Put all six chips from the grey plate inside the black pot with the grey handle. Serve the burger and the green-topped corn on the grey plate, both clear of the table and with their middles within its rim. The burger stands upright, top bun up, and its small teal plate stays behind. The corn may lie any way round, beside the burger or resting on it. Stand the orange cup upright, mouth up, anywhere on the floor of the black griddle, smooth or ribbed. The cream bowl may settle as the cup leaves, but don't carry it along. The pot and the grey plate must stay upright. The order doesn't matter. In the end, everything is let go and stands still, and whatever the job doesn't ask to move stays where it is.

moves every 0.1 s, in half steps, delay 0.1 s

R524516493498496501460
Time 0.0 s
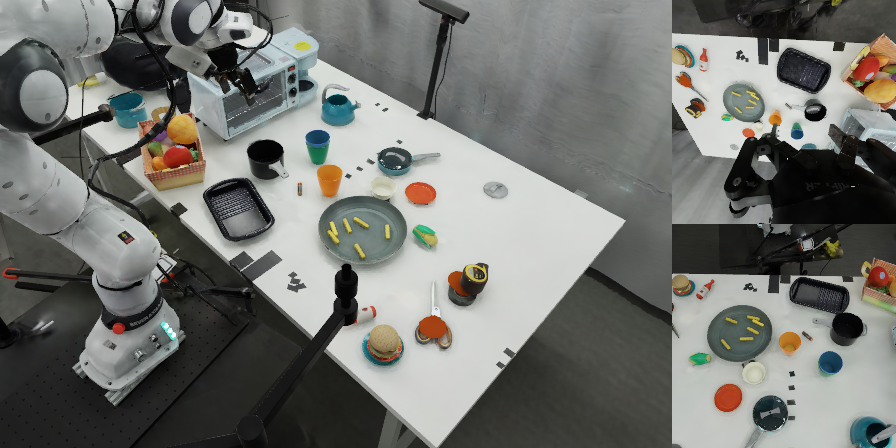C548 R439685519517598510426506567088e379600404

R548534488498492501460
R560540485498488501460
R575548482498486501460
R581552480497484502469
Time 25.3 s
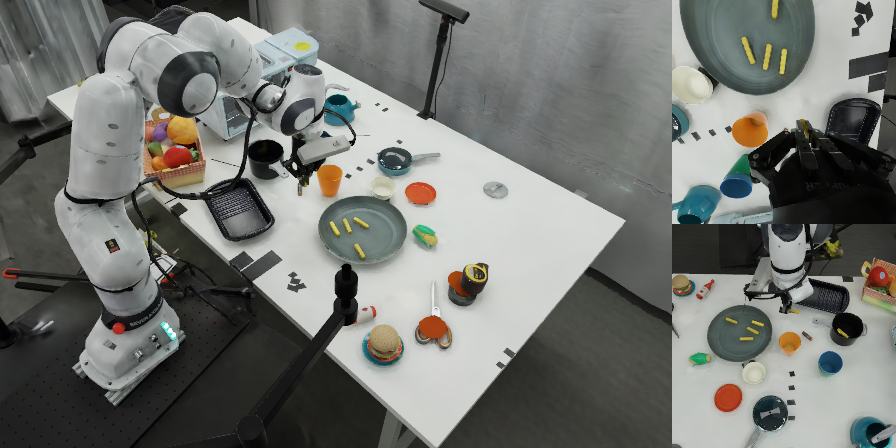C548 R473752520493600497415492448010e423617443

R450494569499508496490
R460498555498506497490
R461500559498506497490
R460502562498506497490
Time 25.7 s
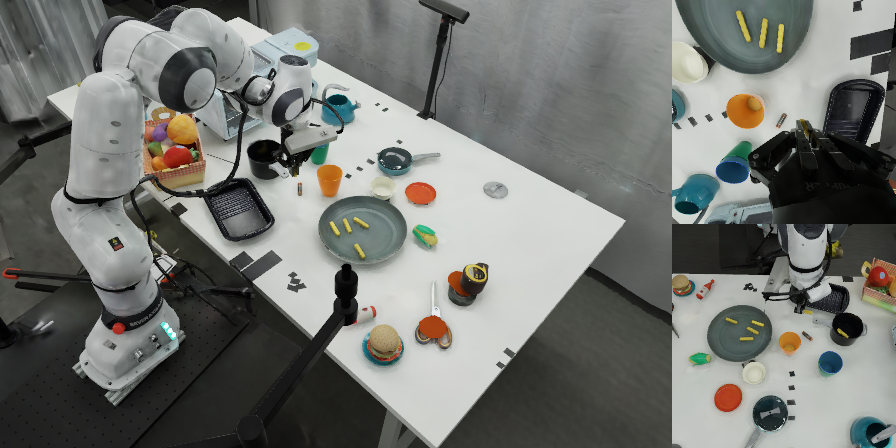C548 R465752529494600498415494448010e421617447

R456502573499506496490
R464502557498506497490
R462500561498506497490
R460500565498506497490
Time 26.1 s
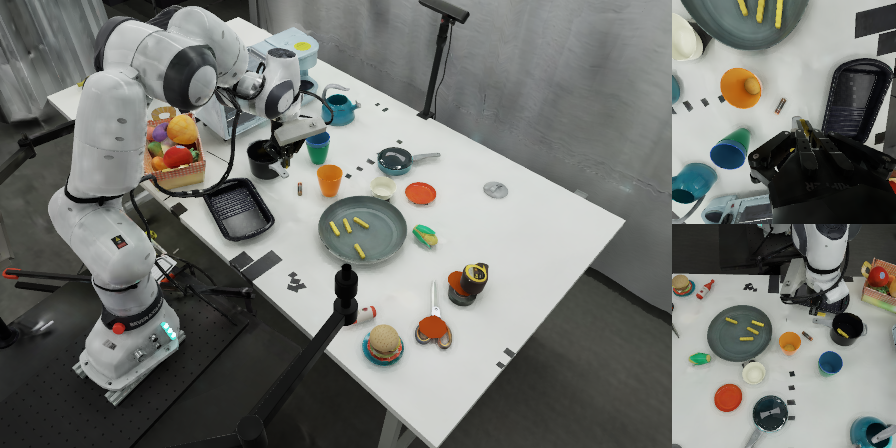C548 R458752538495600499415495448010e420619450

R456500573497506495490
R462500558497506495490
R460510557495506496490
R460518557496506498490
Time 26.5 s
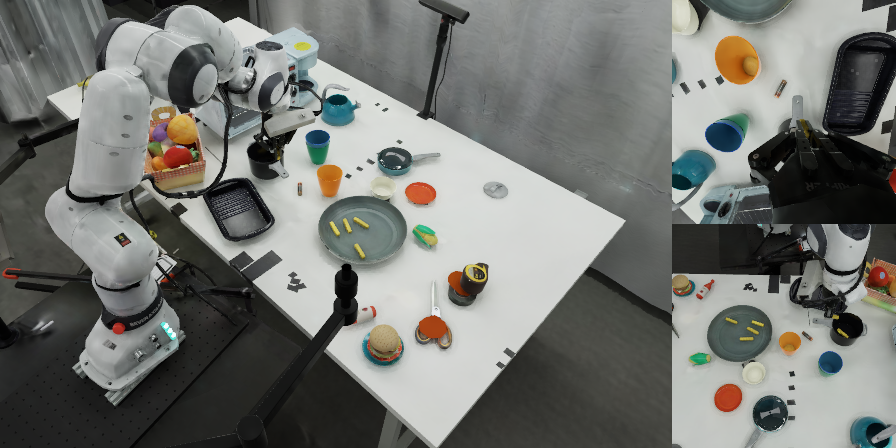C548 R452752548497600501415498448010e419622455

R458524566495508496490
R468520552495506496490
R474538543495506496490
R483552531495506496490
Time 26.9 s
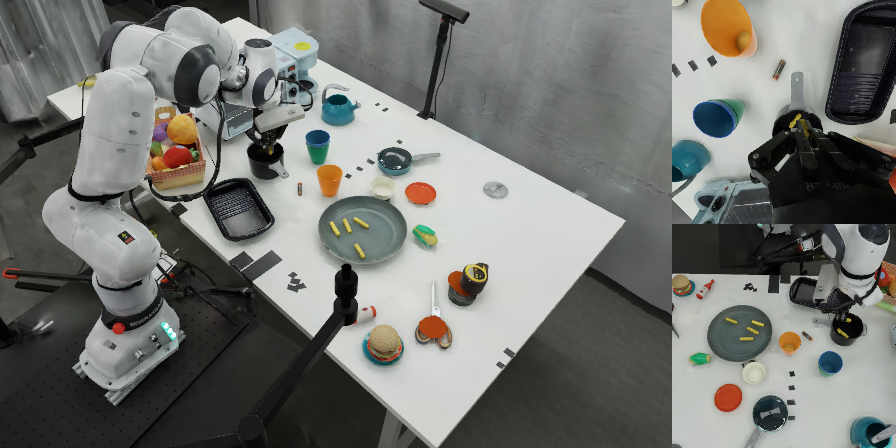C548 R446755556498600501415499448010e419626460

R490560527495508496490
R494558526497508495490
R497546524499506496490
R503538518499506496490
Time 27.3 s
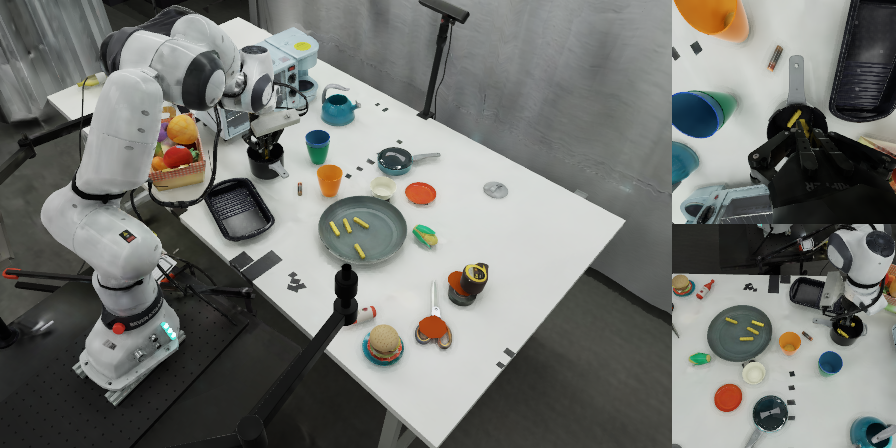C548 R442764560497600500415498448010e419631464

R506530513499506496490
R510526508498506494490
R512524506498506494490
R509522506498506494490
